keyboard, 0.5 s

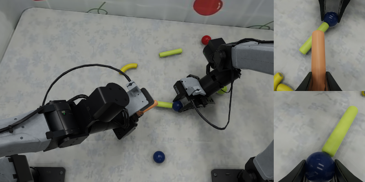R 131 645 241, -67 67 -30, -40 2 92, 34. L -1 581 195, 59 72 36, 52 -1 -85, 16. Camera 678, 0 91 41, 100 1 0

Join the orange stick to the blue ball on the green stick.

R> x11 L> d27 f26 s56 q10 x15
